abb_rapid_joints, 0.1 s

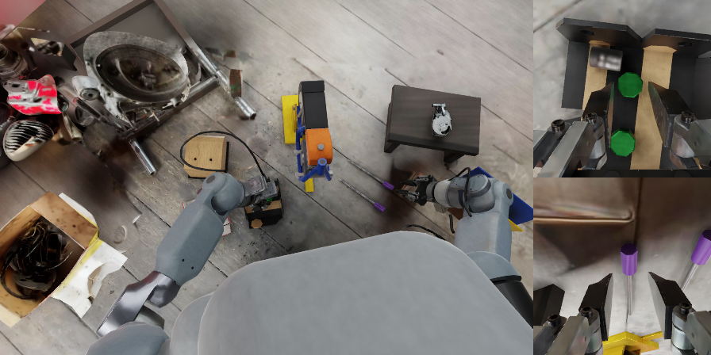R joints -83 71 63 78 149 0 68, 258 -436 57, 36 33 -87, -67 74 0, 30. L joints 55 -72 14 -77 29 27 51, 319 -21 25, 3 -41 -91, -100 -8 0, 28. Camera 102 32 1203, 24 -5 -97, -22 -98 0
T_ROB_R: MoveAbsJ [-82.5,70.5,62.7,78.1,148.7,0.0,68.3], vmax, fine, tool0;
T_ROB_R: g_MoveTo 30.3;
T_ROB_L: MoveAbsJ [54.5,-71.9,14.2,-77.3,29.2,27.3,51.2], vmax, fine, tool0;
T_ROB_L: g_MoveTo 28.3;

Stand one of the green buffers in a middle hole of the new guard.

T_ROB_R: g_MoveTo 30.8;
T_ROB_L: MoveAbsJ [54.4,-72.2,14.3,-76.7,29.4,27.0,50.9], vmax, fine, tool0;
T_ROB_L: g_MoveTo 29.4;
